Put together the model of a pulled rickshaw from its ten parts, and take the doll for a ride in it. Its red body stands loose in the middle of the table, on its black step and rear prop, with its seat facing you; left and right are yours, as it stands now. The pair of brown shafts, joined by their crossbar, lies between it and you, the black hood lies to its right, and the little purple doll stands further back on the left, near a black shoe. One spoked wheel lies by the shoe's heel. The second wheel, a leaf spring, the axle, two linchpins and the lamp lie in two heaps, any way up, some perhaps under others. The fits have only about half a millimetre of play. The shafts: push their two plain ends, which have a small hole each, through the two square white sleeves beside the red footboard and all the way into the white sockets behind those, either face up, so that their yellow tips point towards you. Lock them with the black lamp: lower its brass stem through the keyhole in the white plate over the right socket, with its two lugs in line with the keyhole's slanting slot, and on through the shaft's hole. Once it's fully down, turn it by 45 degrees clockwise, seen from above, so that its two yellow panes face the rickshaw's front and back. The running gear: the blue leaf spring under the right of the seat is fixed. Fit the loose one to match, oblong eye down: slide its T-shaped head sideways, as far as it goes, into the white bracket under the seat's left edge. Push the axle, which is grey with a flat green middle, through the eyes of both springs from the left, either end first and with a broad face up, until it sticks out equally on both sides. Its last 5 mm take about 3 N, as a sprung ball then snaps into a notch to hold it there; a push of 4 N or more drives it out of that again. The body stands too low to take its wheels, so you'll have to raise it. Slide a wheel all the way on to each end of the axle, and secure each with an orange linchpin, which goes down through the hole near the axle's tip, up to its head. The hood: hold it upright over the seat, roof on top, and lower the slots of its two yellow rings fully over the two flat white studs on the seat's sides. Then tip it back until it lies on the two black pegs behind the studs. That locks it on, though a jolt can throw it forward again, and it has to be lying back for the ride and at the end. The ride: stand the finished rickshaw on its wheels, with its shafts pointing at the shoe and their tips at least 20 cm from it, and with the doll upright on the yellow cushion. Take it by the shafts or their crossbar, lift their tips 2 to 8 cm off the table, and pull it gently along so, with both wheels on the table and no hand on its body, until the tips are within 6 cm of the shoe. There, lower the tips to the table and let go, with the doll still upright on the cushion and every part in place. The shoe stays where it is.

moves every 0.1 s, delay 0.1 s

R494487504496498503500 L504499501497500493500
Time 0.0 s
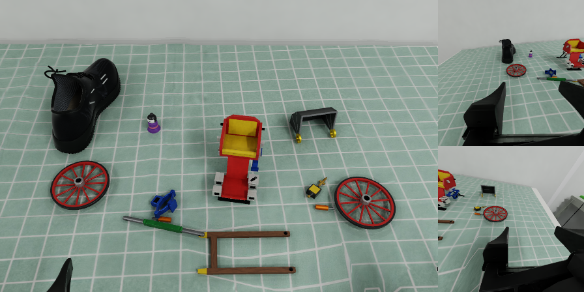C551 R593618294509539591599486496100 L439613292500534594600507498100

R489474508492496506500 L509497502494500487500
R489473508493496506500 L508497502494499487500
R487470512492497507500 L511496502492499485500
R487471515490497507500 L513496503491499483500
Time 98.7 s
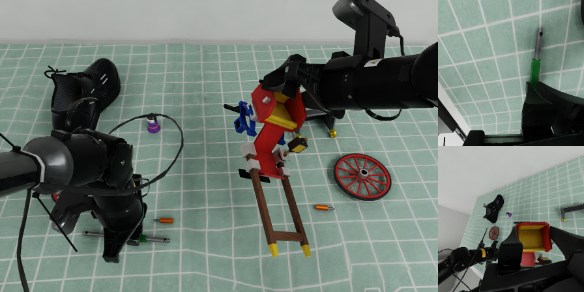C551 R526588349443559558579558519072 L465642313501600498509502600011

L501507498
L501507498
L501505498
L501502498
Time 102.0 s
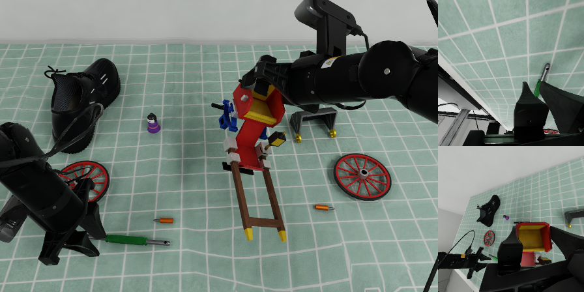C551 R519596358449563559584552517072 L450639308533593486511511599024

R477522524504501494490 L487491504507501485500
R480519521504501495490 L490492504507501487500
R481518518504500496490 L490492505509501488500
R482516516504500496490 L491492506509500490500
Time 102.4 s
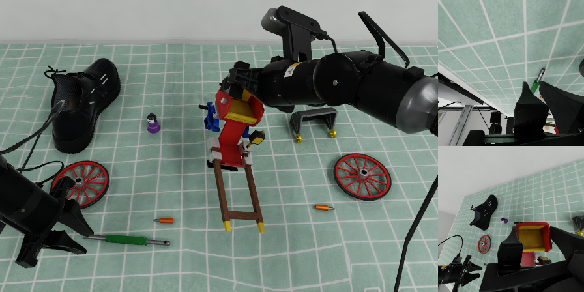C551 R513602364453564561586548517072 L446637309546589491512504599024

R483513515505500497490 L492492505509500491500
R486511513505500497490 L493492505507500493500
R489509510504499498490 L495493505506501494500
R493505507503499498490 L494493505507501495500
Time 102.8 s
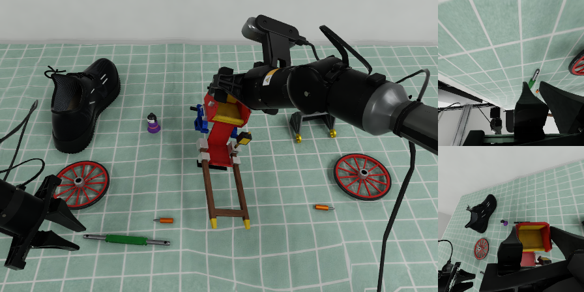C551 R507607368455564562587546517072 L444636310554584499510495599024

R496502505503499499490 L493493506507500495500
R499500504503499499490 L492493506508500495500
R500500503 L493492505508500495500
R500500503 L493492505508500495500
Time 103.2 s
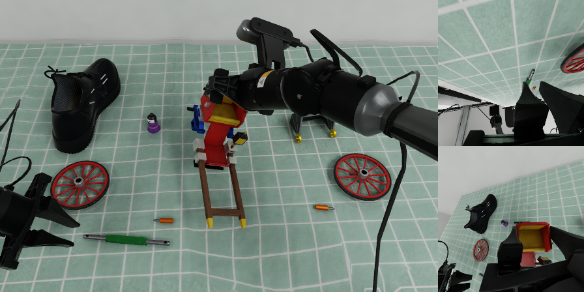C551 R505608369455563563587545518072 L441634311559580505509487599024

R500500503 L494493505507500496500
R500501502 L496494504505500497500
L498496503503500499500
L499496502
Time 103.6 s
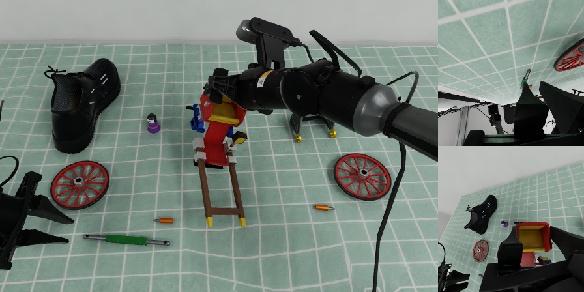C551 R505608369454563563587545518072 L440633312562578510507482598024

L499497502
L499496502
L499496502
L499497502
L499497502
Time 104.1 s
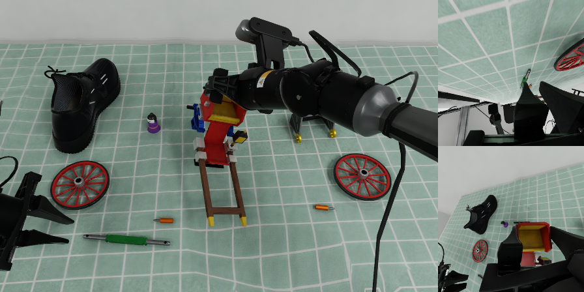C551 R505608369454562564588544519072 L440633312563577511506481598024

L499497502
L499498503
L499498502
L499498502
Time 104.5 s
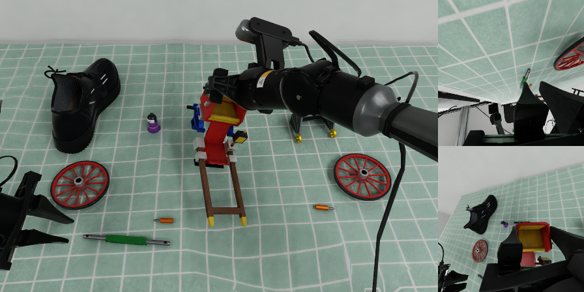C551 R505608369454562564588544519072 L440633312563577511507481598024

hold
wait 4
L507509502500501500500
L513516503
L513517503500502500500
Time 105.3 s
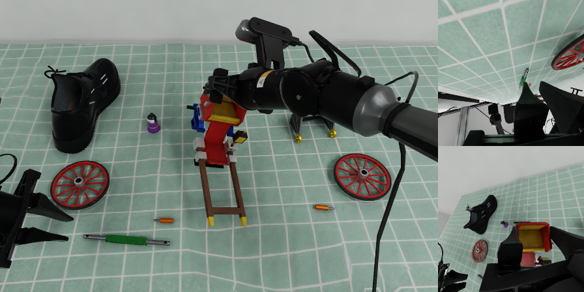C551 R505608369454562564588544519072 L440633313562577512507479598024

L514520501
L512519500
L511519499
L509517499
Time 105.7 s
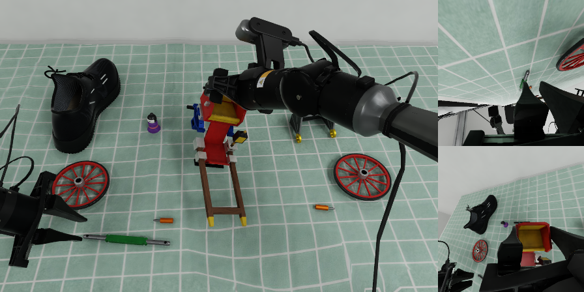C551 R505608369454562564588544519072 L444636314563577511509478597024

L508515499
L507514498
L507514498
L507515497
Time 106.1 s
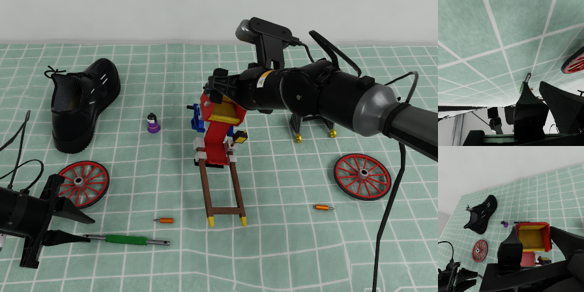C551 R505608369454562564588544519072 L446639315563577512509478597024

L507514497
L505511497
L503509497
L501508496
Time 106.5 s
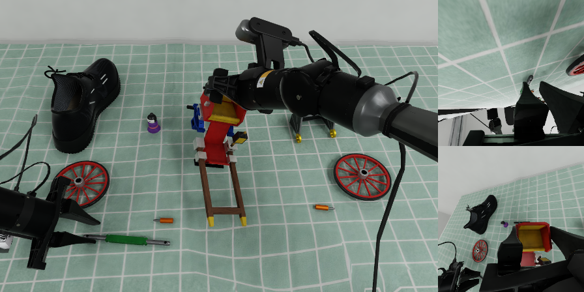C551 R505608369454562564588544519072 L448641315563577512509478597024

L501507496
L501507496
L501507496
L501506496
L501504497
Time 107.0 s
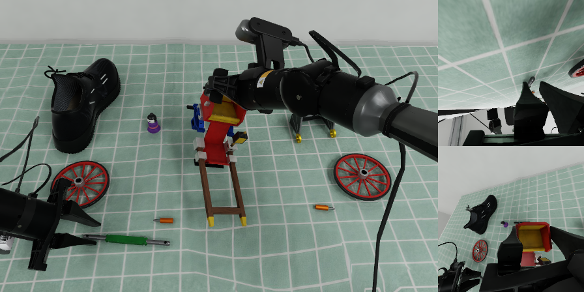C551 R505608369454562564588544519072 L448642315563577511508479597024

L501504497
L501503498
L500503498
L500503498
L500503498
L500503498
L501503498
L501503498
L501502497
L501502497
L501502498
L500502498
L500502498
L501501499
L501499500500500500500
L491489498
L482479496
L476469495
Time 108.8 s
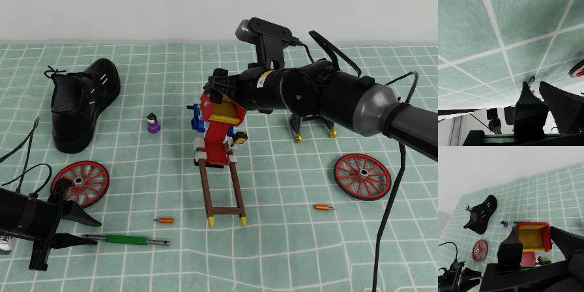C551 R505608369454562564588544519072 L448642314563577511508480598024

L472461498
L480468500
L489478501
L495486501
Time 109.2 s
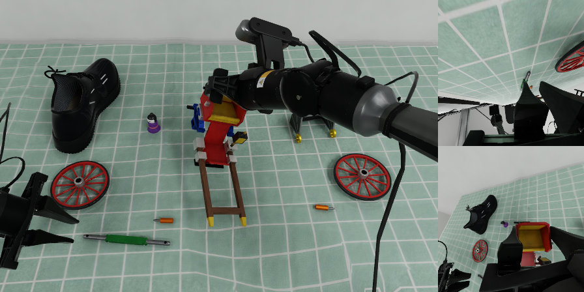C551 R505608369454562564588544519072 L441635313563577510509480598024

L497488503
L497488503
L497488503
L498490502
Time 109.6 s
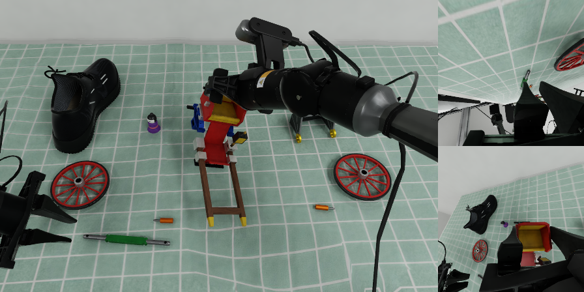C551 R505608369454562564588544519072 L440634313563577510509480598024

L499494502
L499497501
hold
hold
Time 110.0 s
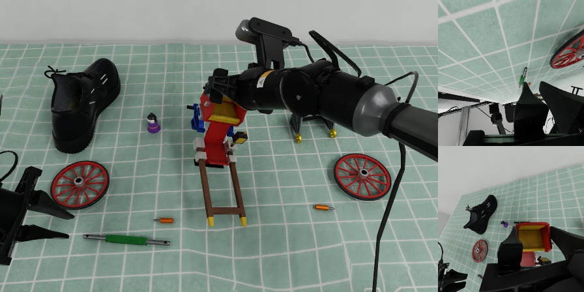C551 R505608369454562564588544519072 L440632313563577511509479597024

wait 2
L508502498495502505500
L515504497489503509500
L520505496486503513500
L520506497487502516500
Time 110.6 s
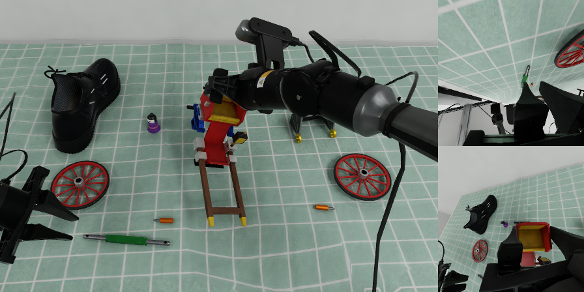C551 R505608369454562564588544519072 L443632312559580503512487598024

L520505499489500519500
L520503501491499520500
L520501505495498520500
L519499506498497519500
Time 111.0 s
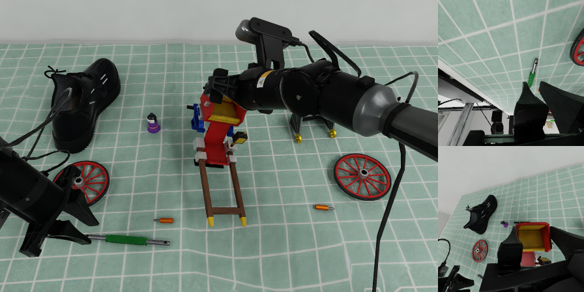C551 R505608369454562564588544519072 L450632311543590490515504599024

L514499507500497515500
L512498507501497512500
L510498507503498509500
L510498507504498507500
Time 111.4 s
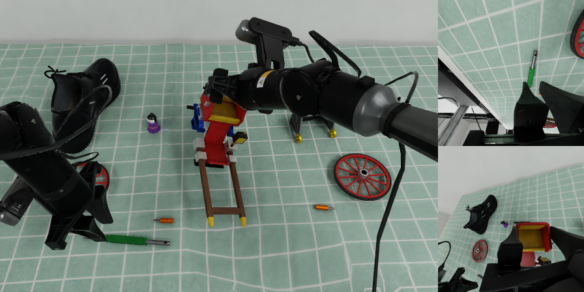C551 R505608369454562564588544519072 L455632312528595489512508599024

L509498507504498506500
L508498507504499505500
L508498506503499505500
L508498506504499505500
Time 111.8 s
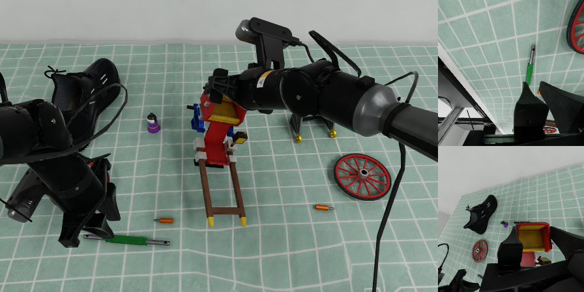C551 R505608369454562564588544519072 L458631313522597491510507599024

L507499506503499504500
L504499505503500503500
L502500505
L502501504
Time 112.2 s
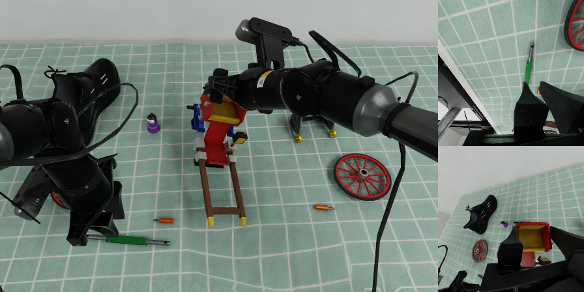C551 R505608369454562564588544519072 L460630313518598491509507599024

L502501504
L502501504
L501500504
L501500502
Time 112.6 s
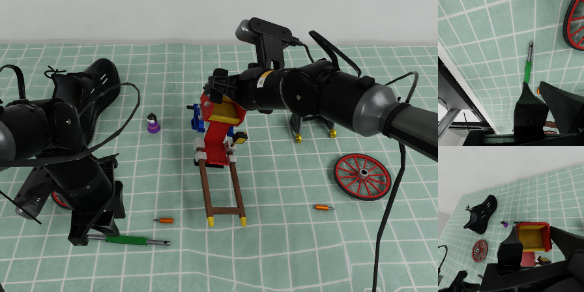C551 R505608369454562564588544519072 L460630313517598492509506599024

hold
hold
hold
hold
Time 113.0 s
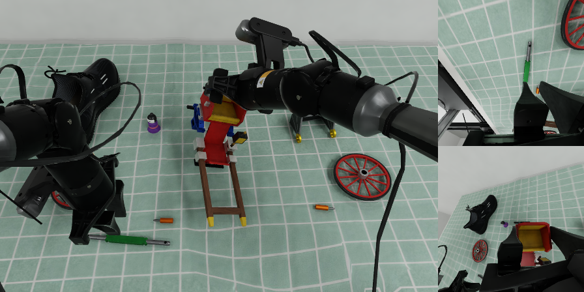C551 R505608369454562564588544519072 L460630314517598493509505599024

L501512499500500499500
L502520498
L502523497501500499500
L503524495
L504522495
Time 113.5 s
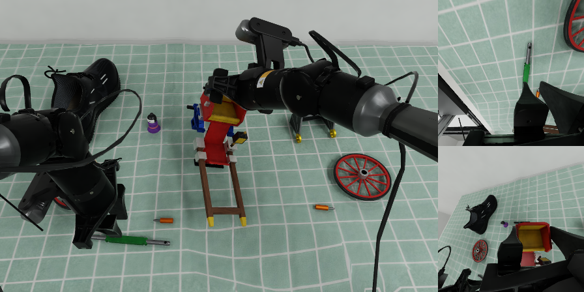C551 R505608369454562564588544519072 L460634314517598496509502600024

L503520495
L503517495
L503515495
L503514495
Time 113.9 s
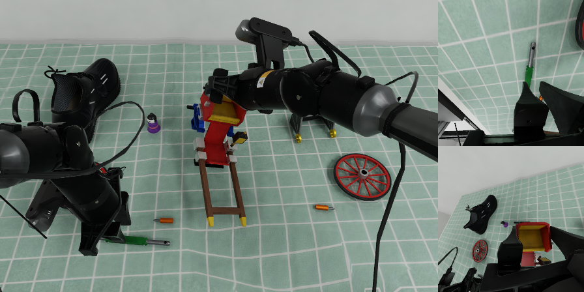C551 R505608369454562564588544519072 L461639314517598497509502600024

L503514495
L503514495
L502513495
L502510494
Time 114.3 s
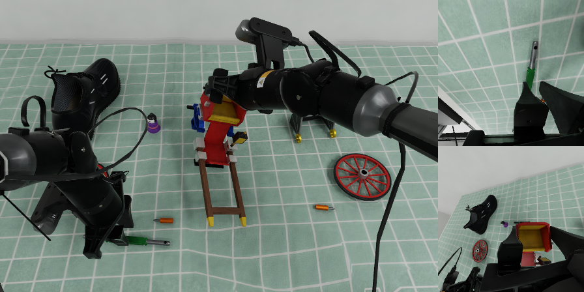C551 R505608369454562564588544519072 L461642314517598497509501600024

L502507494
L501506494
L501505494
L501505494
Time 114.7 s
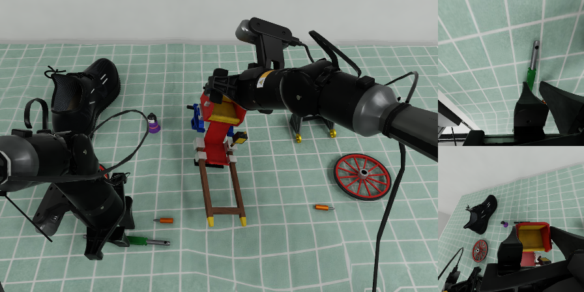C551 R505608369454562564588544519072 L461643314517598497509502600024

L501504496
L500503497
L500501499
hold
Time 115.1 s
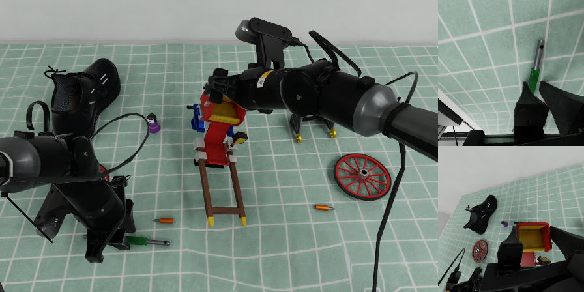C551 R505608369454562564588544519072 L462644313518598495509503600024

hold
L500501499500500500476
L500501499500500500476
L500501499500500500489
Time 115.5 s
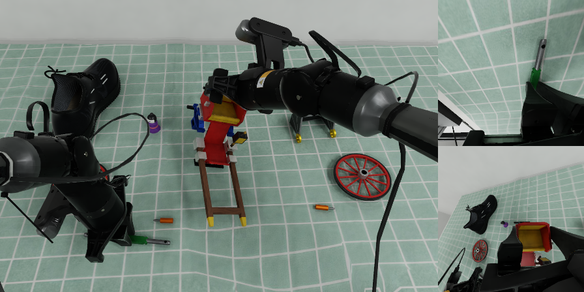C551 R505608369454562564588544519072 L462644314518598496509502600012

L499501499500500500490
L499501499500500500490
hold
L500501498
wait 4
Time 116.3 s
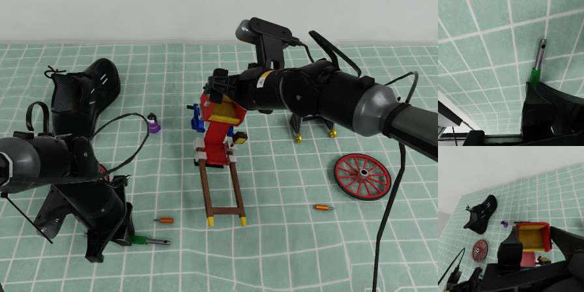C551 R505608369454562564588544519072 L462644314518598496509502600011

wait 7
L499491498
L499481499
L501482499499498501490
L503485500499497500490
L503492504
L502496506
